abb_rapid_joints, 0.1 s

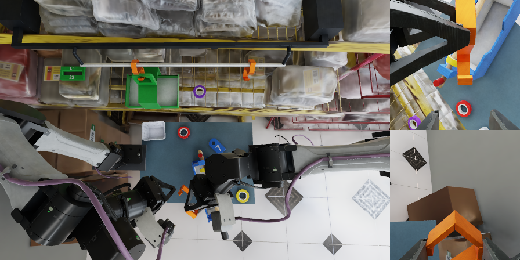R joints 95 64 49 -20 -37 -76, -132 5 251, -66 60 -45, 13 69 71, 37. L joints -127 66 76 -73 -22 16, -98 74 274, 5 -56 -82, -66 60 -45, 35. Camera 0 -4 775, 13 2 -99, 1 -100 -2
T_ROB_R: MoveAbsJ [94.9,63.7,49.3,-20.3,-37.3,-75.6], vmax, fine, tool0;
T_ROB_R: g_MoveTo 37.3;
T_ROB_L: MoveAbsJ [-127.3,65.8,76.0,-73.1,-22.4,15.9], vmax, fine, tool0;
T_ROB_L: g_MoveTo 34.7;

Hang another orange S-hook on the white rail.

T_ROB_R: MoveAbsJ [94.9,63.8,49.2,-20.5,-37.0,-75.4], vmax, fine, tool0;
T_ROB_R: g_MoveTo 0.0;
T_ROB_L: MoveAbsJ [-125.0,67.2,70.8,-66.2,-21.8,17.5], vmax, fine, tool0;
T_ROB_L: g_MoveTo 33.5;
